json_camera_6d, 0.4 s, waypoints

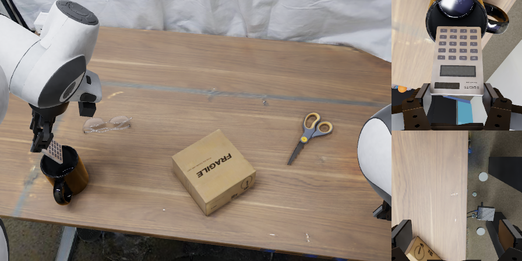R 312 101 629, -1 56 83, -12 82 -55, 85. L -344 11 786, -48 61 63, 27 79 -55, 52. Camera 878, 0 -57 -82
{"right": {"position": [0.312, 0.101, 0.629], "rotation": [0.992, 0.109, -0.057, -0.122, 0.823, -0.555], "gripper": 0.085}, "left": {"position": [-0.344, 0.011, 0.786], "rotation": [0.835, 0.093, 0.543, 0.271, 0.789, -0.552], "gripper": 0.052}}

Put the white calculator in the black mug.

{"right": {"position": [0.315, 0.077, 0.673], "rotation": [0.999, 0.001, 0.047, 0.026, 0.821, -0.570], "gripper": 0.056}, "left": {"position": [-0.341, 0.028, 0.813], "rotation": [0.834, 0.093, 0.544, 0.269, 0.793, -0.547], "gripper": 0.011}}
